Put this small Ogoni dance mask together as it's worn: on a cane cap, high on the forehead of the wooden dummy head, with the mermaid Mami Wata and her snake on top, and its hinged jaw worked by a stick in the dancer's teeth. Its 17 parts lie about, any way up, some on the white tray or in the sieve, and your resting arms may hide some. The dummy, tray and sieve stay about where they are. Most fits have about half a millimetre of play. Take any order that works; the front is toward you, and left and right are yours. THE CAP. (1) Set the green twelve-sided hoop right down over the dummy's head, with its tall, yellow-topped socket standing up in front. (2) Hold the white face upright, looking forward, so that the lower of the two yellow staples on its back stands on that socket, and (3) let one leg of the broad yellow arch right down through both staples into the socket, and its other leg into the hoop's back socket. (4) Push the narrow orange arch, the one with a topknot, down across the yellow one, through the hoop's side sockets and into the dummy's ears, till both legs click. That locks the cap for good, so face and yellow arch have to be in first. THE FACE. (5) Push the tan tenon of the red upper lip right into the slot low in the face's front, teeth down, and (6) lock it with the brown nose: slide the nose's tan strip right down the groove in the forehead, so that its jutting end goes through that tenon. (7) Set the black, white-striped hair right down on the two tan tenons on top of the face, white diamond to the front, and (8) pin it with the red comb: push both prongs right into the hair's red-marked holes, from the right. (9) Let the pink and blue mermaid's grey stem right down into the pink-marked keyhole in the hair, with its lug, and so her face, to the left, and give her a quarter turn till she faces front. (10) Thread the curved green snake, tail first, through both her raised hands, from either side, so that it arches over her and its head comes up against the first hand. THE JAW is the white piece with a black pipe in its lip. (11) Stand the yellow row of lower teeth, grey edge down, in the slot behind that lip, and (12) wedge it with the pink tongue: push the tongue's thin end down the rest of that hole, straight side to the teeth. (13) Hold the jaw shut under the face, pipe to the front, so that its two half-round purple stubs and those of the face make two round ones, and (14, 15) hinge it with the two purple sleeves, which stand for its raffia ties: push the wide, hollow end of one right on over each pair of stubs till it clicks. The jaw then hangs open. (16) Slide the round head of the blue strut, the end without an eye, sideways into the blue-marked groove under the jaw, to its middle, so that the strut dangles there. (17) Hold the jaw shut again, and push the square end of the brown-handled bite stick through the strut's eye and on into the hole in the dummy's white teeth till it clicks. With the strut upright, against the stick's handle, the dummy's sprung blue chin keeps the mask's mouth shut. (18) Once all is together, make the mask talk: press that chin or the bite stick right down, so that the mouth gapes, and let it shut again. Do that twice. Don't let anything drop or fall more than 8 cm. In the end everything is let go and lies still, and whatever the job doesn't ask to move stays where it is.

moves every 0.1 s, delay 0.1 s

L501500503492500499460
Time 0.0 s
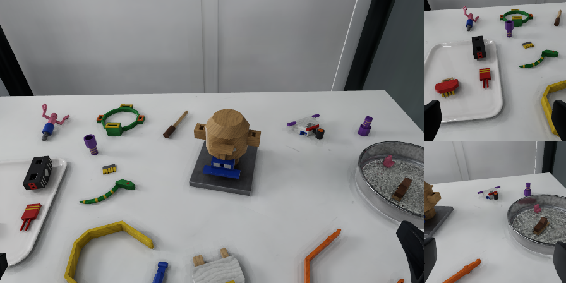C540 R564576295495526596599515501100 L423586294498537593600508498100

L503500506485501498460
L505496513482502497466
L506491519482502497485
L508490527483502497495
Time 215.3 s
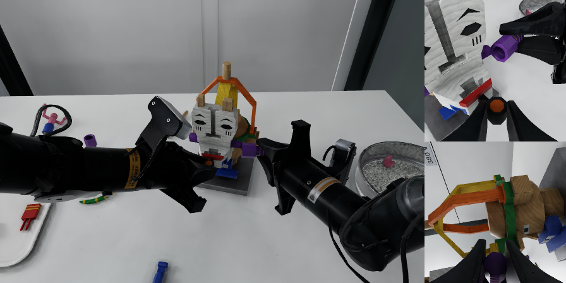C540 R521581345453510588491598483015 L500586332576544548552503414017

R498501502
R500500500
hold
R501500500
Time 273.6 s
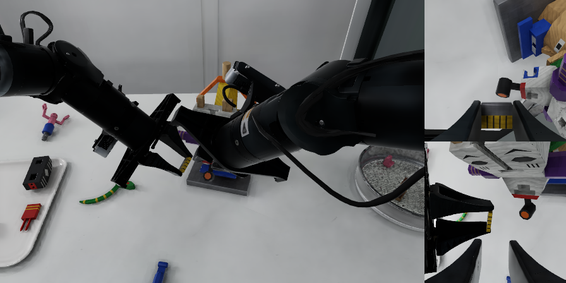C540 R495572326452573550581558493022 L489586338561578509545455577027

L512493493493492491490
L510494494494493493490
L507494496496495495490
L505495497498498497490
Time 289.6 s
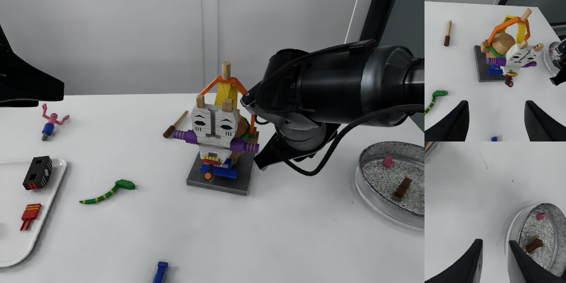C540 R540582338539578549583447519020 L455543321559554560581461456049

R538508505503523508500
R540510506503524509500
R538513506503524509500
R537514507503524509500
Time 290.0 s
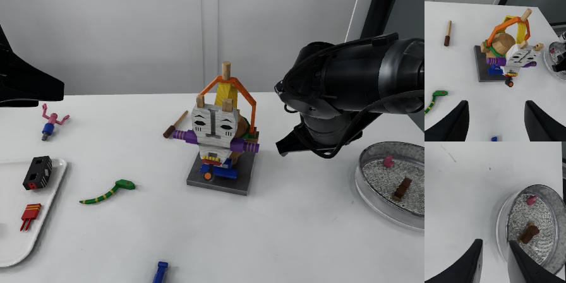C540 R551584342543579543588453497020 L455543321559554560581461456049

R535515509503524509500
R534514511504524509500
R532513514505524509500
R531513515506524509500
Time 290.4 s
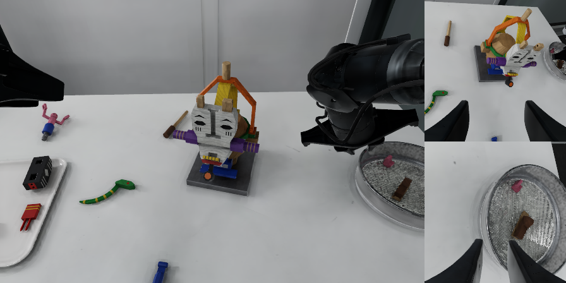C540 R564589347547581533588460472020 L455543321559554560581461456049

R530514516506523510500
R529514516507523510500
R527515518508523510500
R525515518508522509500
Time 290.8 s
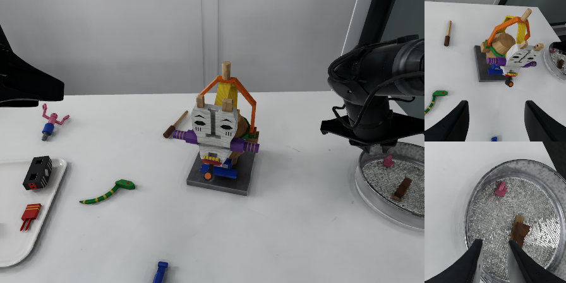C540 R575594353548584526580470448020 L455543321559554560581461456049

R515510513506516507500
R512508511506514506500
R509507511506513506500
R509507511506513506500
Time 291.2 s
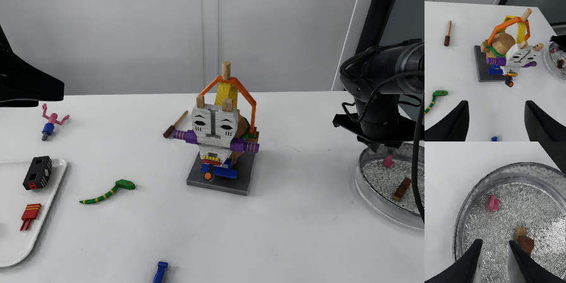C540 R583599360547585523569480431020 L455543321559554560581461456049

R507505509505511505500
R505504508505509505500
R503503507505508505500
R502502507505508505500
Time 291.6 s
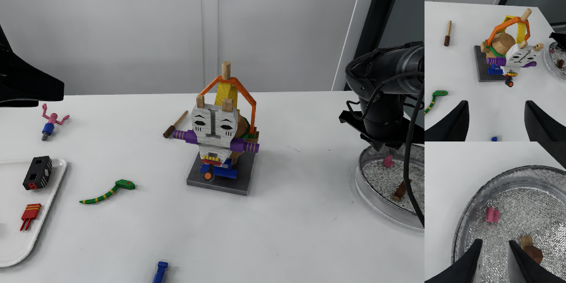C540 R586601363546586522563486423020 L455543321559554560581461456049

R501502506505508504500
R501502506505508504500
R502502506504507504500
R500501505503505503500
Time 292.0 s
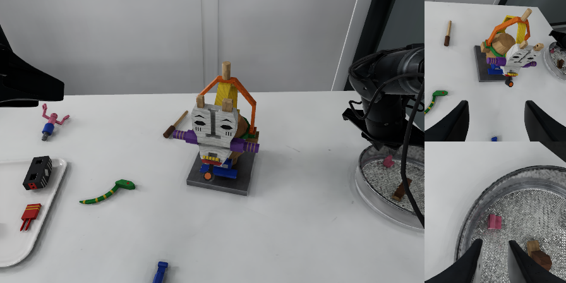C540 R588603365545586522557491418020 L455543321559554560581461456049

R498499503502504503500
R497498502502502502500
R497497501
R497497501
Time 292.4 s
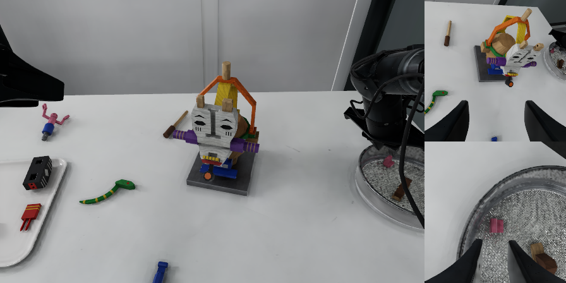C540 R588603366545586522556493417020 L455543321559554560581461456049

R497498500
R497497500
R498497500
R498497500
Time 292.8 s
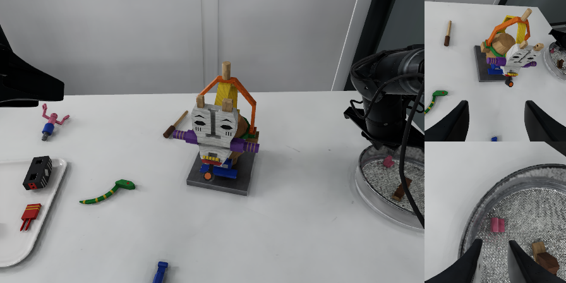C540 R588603366544587522555494417020 L455543321559554560581461456049

R498497501
R499497501
R499498501
hold
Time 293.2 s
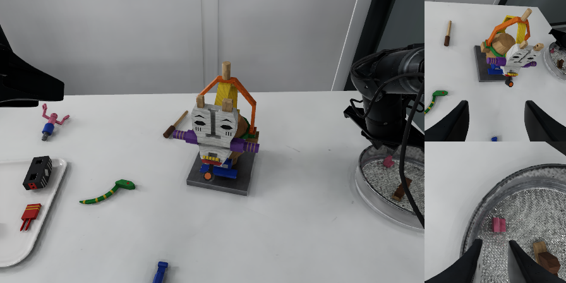C540 R588603366544587523555494416020 L455543321559554560581461456049

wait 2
R504507501500498500500
R508513503500497500500
R509516503499496500500
R511519501498497499500
R510520499497498499500
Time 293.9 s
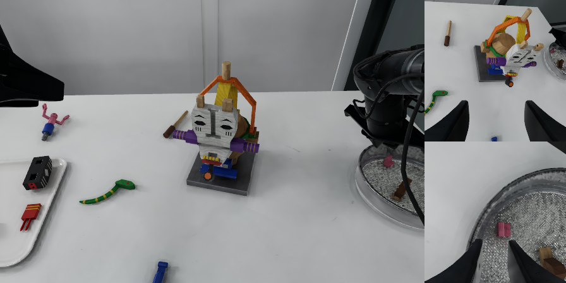C540 R589604368542587526556497417020 L455543321559554560581461456049

R509519498497498499500
R509518498497499499500
R509517498497499498500
R508516498497499498500
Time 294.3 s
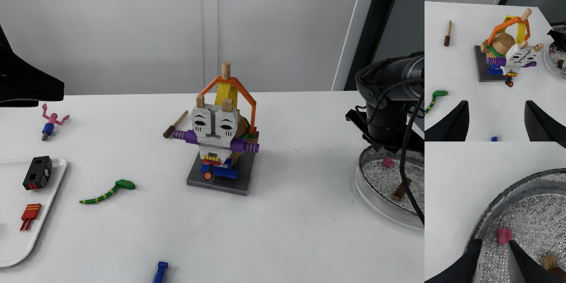C540 R590607368542587526557497418020 L455543321559554560581461456049

R508515498497499498500
R508514498
R507512498
R505510498
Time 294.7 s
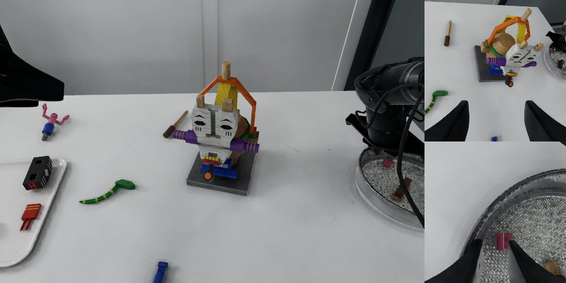C540 R592610368543587525557496418020 L455543321559554560581461456049

R504508498
R504507498
R504507498
R504507498
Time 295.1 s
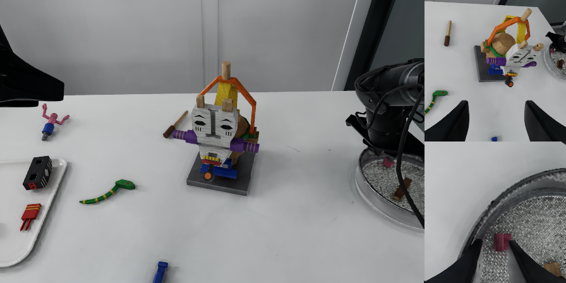C540 R592610368543587525557495418020 L455543321559554560581461456049

R504506498
R503504498
R501502498499500500488
R500502498500500500488
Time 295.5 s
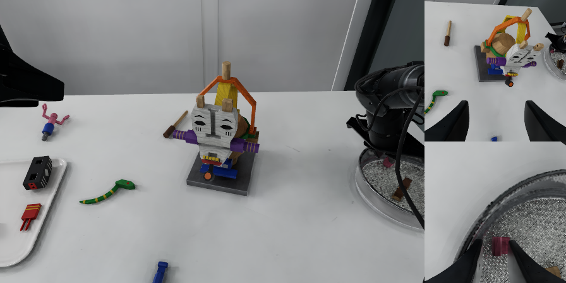C540 R593611368543587524557494418014 L455543321559554560581461456049

R500501499500500500495
hold
hold
hold
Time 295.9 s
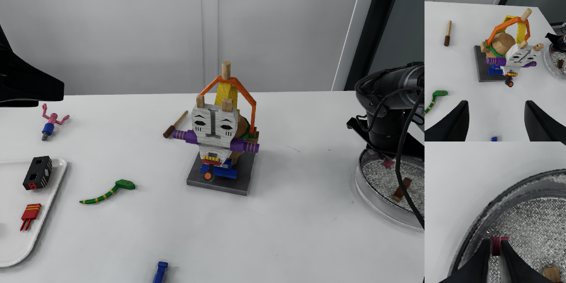C540 R593612368544587524557494418007 L455543321559554560581461456049

R500501499500500500494
R500501499500500500494
R500500499500500501495
R500501499499500501495
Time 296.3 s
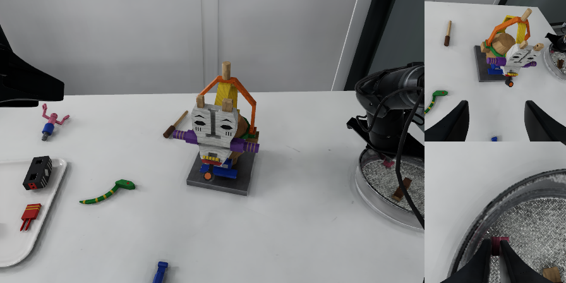C540 R593612368544587525558494418006 L455543321559554560581461456049

R500500499499500500495
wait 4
R499491500 L507502499495499494481
R500481500 L513505498490497489481
R500473499504499502495 L520508497484496485491
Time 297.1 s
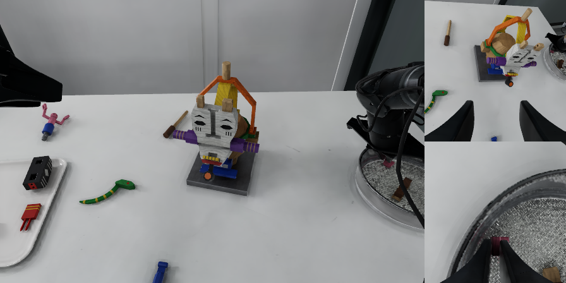C540 R593611367543587523558493419006 L455543321560554559580458458031

R500466500509497503495 L525510497481497483500
R498465499516494504495 L527511497480497483500
R494469497519492506495 L528511496479498484500
R489473495521491508495 L529510496479498485500
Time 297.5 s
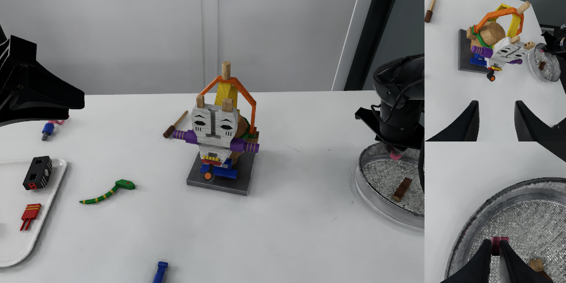C540 R592602365537586534561505421006 L463547321566555550573438472031

R485474493522490508495 L530510497478498486500
R480475490522490509495 L530508498478497487500
R476475488522490510495 L530506499479497487500
R472475485522489510495 L531503499479497487500
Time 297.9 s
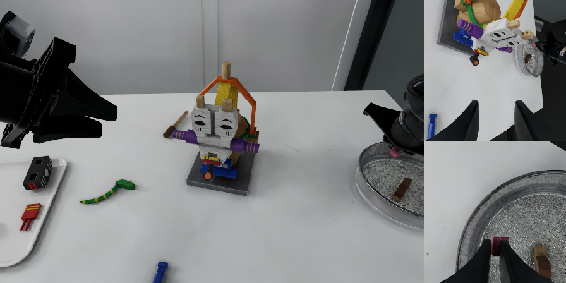C540 R588596360526581553566525429006 L470552321572557540565425490031

R469475483522489510495 L531502500479497487500
R466476482521489510495 L531500500480497488500
R465477481520489510495 L531499500480496488500
R473481488515491507495 L523497500486497491500
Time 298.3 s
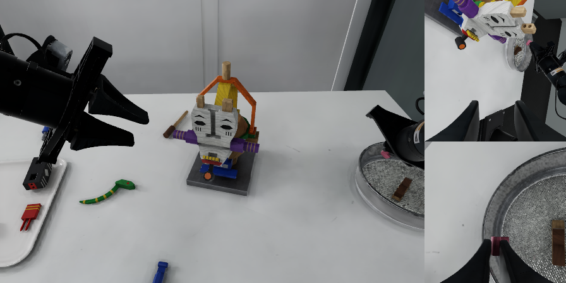C540 R579590352510570570568547444006 L480555321577556530556418511031

R472480487514490506495 L522497500487497491500
R469479484515489507495 L523497500486497491500
R470481485513489506495 L522496500487498492500
R467480485514488505495 L523496501487497492500
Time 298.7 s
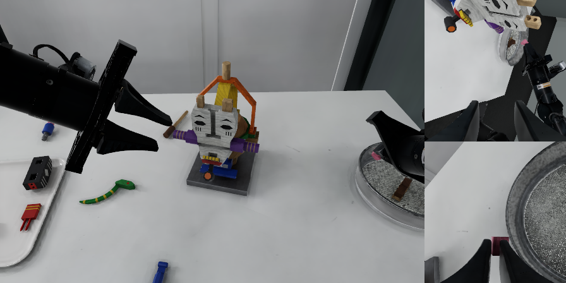C540 R570585344496559581568561459006 L487556321581554522547417529031

R464479483514488506495 L524495500486497491500
R465480484513488505495 L523495500487497492500
R464479483514488506495 L523495500486497491500
R462478482514487506495 L524494500486496491500
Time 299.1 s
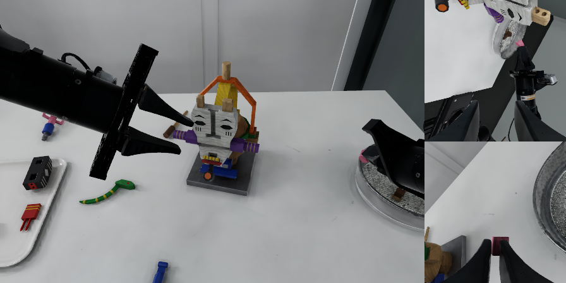C540 R562581338485550586567568472006 L493557321584551517541419541031

R465479484513487505495 L521494500487496492500
R465477484513486505495 L521494501486496492500
R462476482514485505495 L522493502485495491500
R465478483513486505495 L520493502487496492500
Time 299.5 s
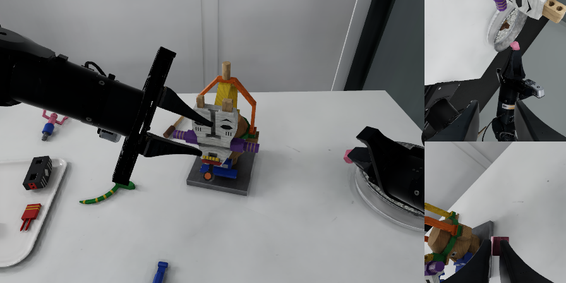C540 R551575330470536588565576491006 L500558321587547512532425557031

R463477483513486505495 L519492501487495491500
R462475483513485505495 L519491502486494491500
R467476485512486504495 L516491502487495492500
R466475485512486504495 L514491502486494492500
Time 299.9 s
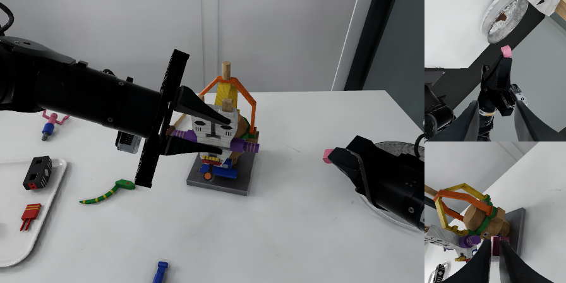C540 R541570324456524586561579508006 L505558322590542510523432570031

R463473483513484505495 L513489503485494492500
R467476485511486504495 L511489503487494493500
R470476487511487505495 L508491502492496495500
R472478488510488504495 L505492501497498497500
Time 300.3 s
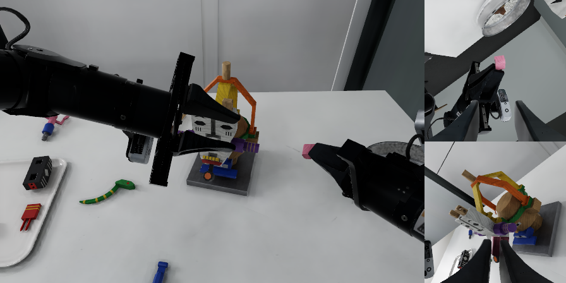C540 R532564319444514581555580524006 L508557322592538510515442580031

R475478490510489504495 L503493501
R478481491509490504495 L503494501
R484485494507493503495 L502494501
R486487496506493504495 L502494501
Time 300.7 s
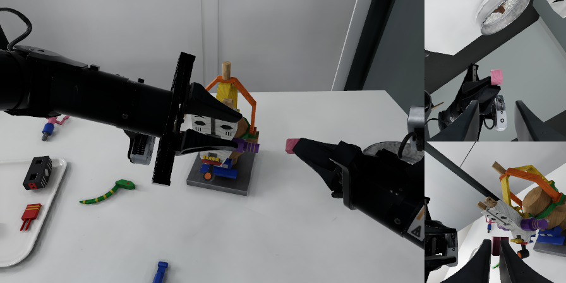C540 R527560316436506577550580535006 L508556322592537510515442580031

R488488498505494504495 L502495501
R487487498505494504495 L502496501
R487487497505494503495 L501498500
R487486498506494503495
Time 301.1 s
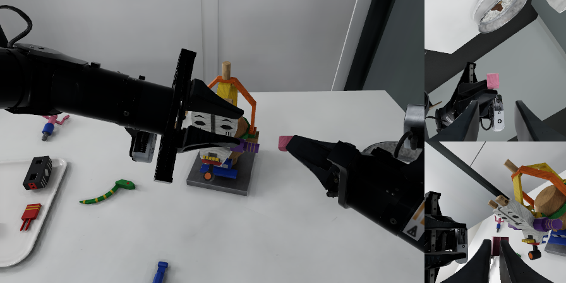C540 R524558316433502574545580539006 L509555323593536511514442580031

R488485498506494504495
R489486498506495503495
R491488499505496502495
R493490499504497501495
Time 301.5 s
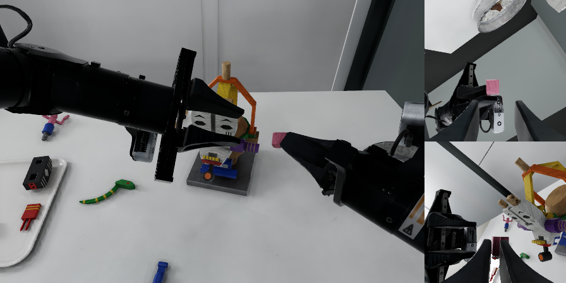C540 R522557315430498571542580543006 L509555323593536511514442580031

R494491500503498501495
R495491500503498501495
R495492500503498501495
R497493500503498501495
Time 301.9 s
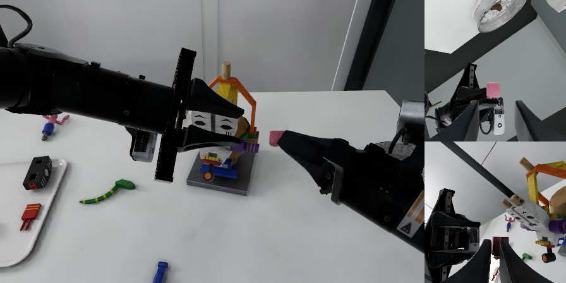C540 R521556315430497571541580544006 L509555323593536511514442580031

R497496499
R498498499
hold
hold
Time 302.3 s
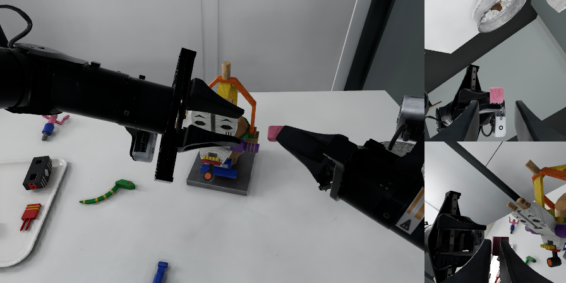C540 R521554315429495570540579546006 L509555323593536511514442580031

hold
L508503501
L515505502
L517506503499501499500
L516504503
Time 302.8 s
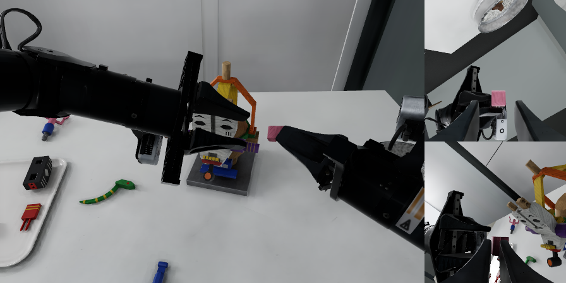C540 R521554315429495570540579546006 L512556322593536510514443581031

L513503503
L512502503
L511501503
L510501503
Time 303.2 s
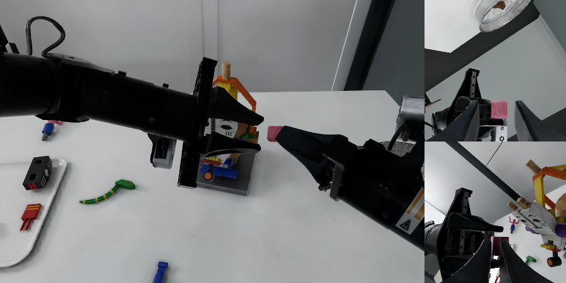C540 R521554315429495570540579546006 L516558323593536509514444582031

L509501502
L508501502
L507501502
L505500503
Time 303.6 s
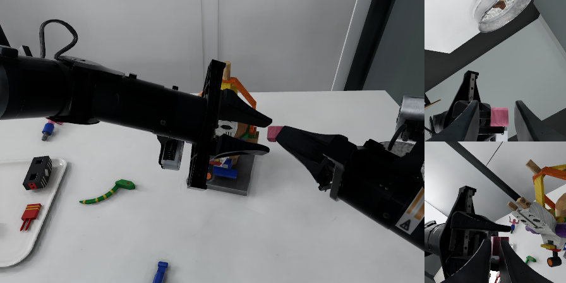C540 R521554315429495570540579546006 L518559323593536509514444582031

L503499503
L502498502
L501498502
L501499502
L501499501
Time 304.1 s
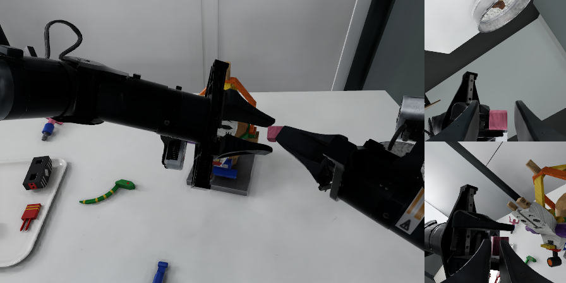C540 R521554315429495570540579546006 L519559323593536510514443581031

hold
hold
L500500500500500500469
L500500500500500500469
